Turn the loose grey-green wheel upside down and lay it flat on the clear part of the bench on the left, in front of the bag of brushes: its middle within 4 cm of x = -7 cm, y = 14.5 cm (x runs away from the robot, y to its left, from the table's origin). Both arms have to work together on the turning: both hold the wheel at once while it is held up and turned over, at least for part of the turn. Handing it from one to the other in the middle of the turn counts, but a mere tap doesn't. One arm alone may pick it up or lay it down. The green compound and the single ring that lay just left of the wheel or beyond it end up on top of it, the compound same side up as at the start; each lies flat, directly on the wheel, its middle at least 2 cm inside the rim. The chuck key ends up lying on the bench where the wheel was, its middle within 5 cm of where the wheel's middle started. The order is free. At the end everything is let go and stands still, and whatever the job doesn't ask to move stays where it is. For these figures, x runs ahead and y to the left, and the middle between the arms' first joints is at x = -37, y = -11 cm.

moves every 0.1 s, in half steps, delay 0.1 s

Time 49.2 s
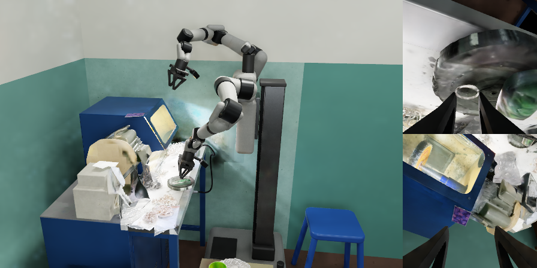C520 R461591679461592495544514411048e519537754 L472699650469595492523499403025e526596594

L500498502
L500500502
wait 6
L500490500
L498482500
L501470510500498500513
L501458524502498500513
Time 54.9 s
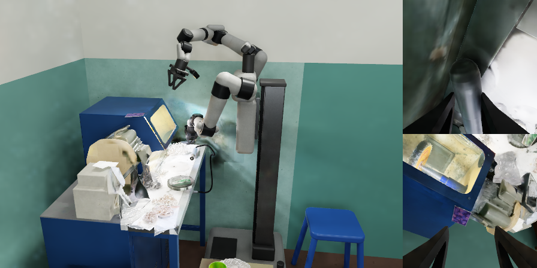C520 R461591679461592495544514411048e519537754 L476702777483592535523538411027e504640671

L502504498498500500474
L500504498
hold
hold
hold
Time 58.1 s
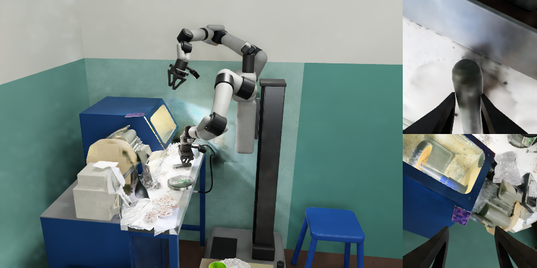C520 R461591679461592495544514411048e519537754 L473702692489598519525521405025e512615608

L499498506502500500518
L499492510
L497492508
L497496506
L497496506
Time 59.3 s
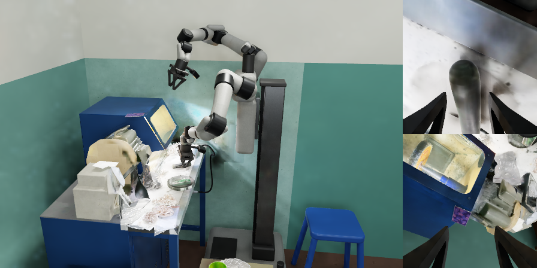C520 R461591679461592495544514411048e519537754 L473702693489597520525522406043e512614607

L508446483
L517426476
L523418471
L531420472
L527430472
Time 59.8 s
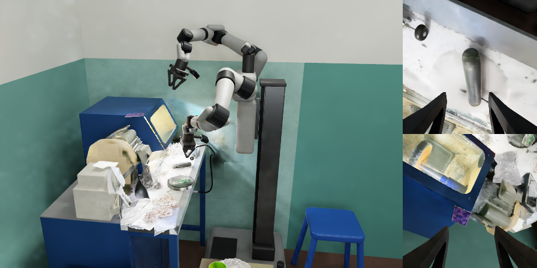C520 R461591679461592495544514411048e519537754 L477685691489597522523524406043e514603602

L521452477e511430491
L514470482e504442498
L499482490
L491492491
hold
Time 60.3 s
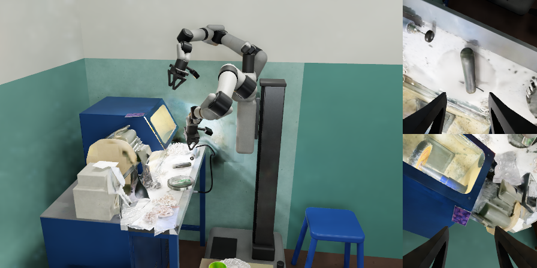C520 R461591679461592495544514411048e519537754 L482675688489597520523522405043e517590600

hold
hold
hold
hold
hold
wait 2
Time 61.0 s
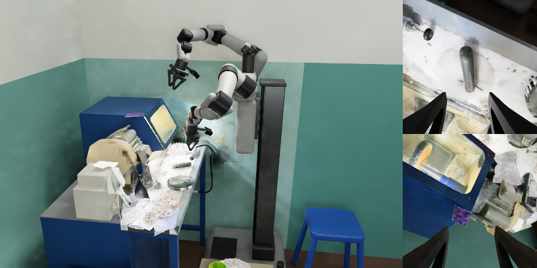C520 R461591679461592495544514411048e519537754 L481675688489597520524522405043e517590600

hold
hold
hold
hold
hold
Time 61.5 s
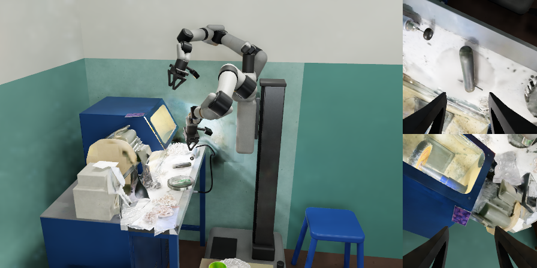C520 R461591679461592495544514411048e519537754 L481675688489597520524522405043e517590600

hold
hold
hold
hold
hold
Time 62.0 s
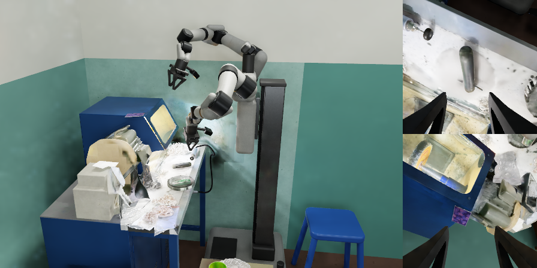C520 R461591679461592495544514411048e519537754 L481675688489597520524522405043e517590600

done
